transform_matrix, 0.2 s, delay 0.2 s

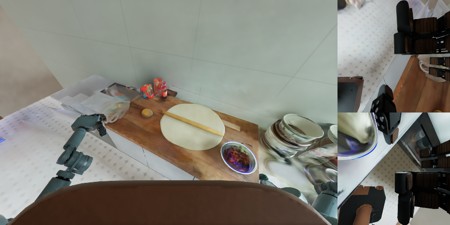R -81 -734 90, 6 2 -100, 97 -24 5, 73, tips -75 -65 115, -92 -147 119, -71 -164 116, -14 -82 63, 5 -92 53. L 501 428 123, -11 2 -99, 87 49 -9, 110, tips -77 58 117, -102 181 108, -78 194 104, -12 82 61, 8 91 52. Base. Camera 60 2 717, 71 -1 -71, 0 -100 0
right matrix: 0.241 0.969 0.057 -0.081 0.970 -0.242 0.021 -0.734 0.034 0.050 -0.998 0.090; gripper: 0.073; thumb: -0.075 -0.065 0.115; index: -0.092 -0.147 0.119; middle: -0.071 -0.164 0.116; ring: -0.014 -0.082 0.063; little: 0.005 -0.092 0.053
left matrix: -0.489 0.865 -0.113 0.501 0.869 0.494 0.019 0.428 0.072 -0.089 -0.993 0.123; gripper: 0.110; thumb: -0.077 0.058 0.117; index: -0.102 0.181 0.108; middle: -0.078 0.194 0.104; ring: -0.012 0.082 0.061; little: 0.008 0.091 0.052
base: 0.000 0.000 0.000

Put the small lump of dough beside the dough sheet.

right matrix: 0.240 0.969 0.058 -0.081 0.970 -0.242 0.021 -0.734 0.034 0.051 -0.998 0.090; gripper: 0.076; thumb: -0.074 -0.065 0.114; index: -0.091 -0.147 0.119; middle: -0.070 -0.164 0.116
left matrix: -0.489 0.865 -0.113 0.501 0.869 0.494 0.018 0.428 0.072 -0.089 -0.993 0.123; gripper: 0.112; thumb: -0.076 0.058 0.117; index: -0.102 0.180 0.109; little: 0.008 0.091 0.053
base: -0.008 -0.005 0.039
